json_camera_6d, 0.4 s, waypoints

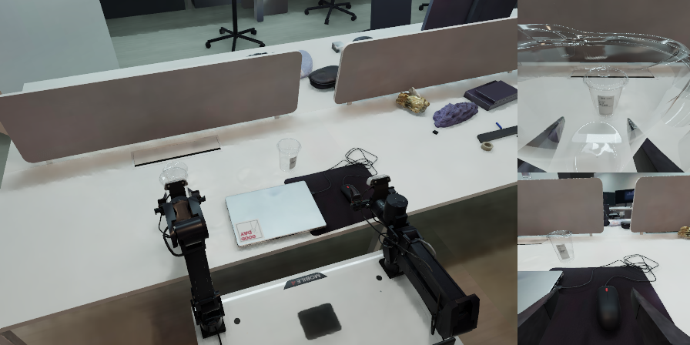R 362 50 1274, -30 -59 75, 95 -18 24, 88. L -287 69 1291, -32 -53 78, 95 -23 23, 73. Camera 1072, 0 -71 -71
{"right": {"position": [0.362, 0.050, 1.274], "rotation": [0.003, -0.786, -0.618, 0.953, -0.184, 0.239], "gripper": 0.088}, "left": {"position": [-0.287, 0.069, 1.291], "rotation": [-0.054, -0.817, -0.575, 0.946, -0.226, 0.232], "gripper": 0.073}}

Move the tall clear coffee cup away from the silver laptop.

{"right": {"position": [0.362, 0.050, 1.274], "rotation": [0.003, -0.786, -0.618, 0.953, -0.184, 0.239], "gripper": 0.088}, "left": {"position": [-0.427, 0.052, 1.307], "rotation": [-0.083, -0.794, -0.602, 0.849, -0.372, 0.375], "gripper": 0.067}}
